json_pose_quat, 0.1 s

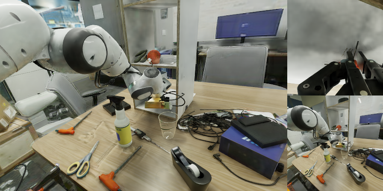R 848 68 31, 54 20 -82, -35 94 -1, 12. Camera 125 -341 486, 73 54 -42, 56 -82 -8
{"arm": {"position": [0.848, 0.068, 0.031], "rotation": [0.296, -0.170, 0.939, 0.051], "gripper": 0.012}}

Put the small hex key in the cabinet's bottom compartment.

{"arm": {"position": [0.845, 0.066, 0.035], "rotation": [0.293, -0.171, 0.939, 0.049], "gripper": 0.014}}
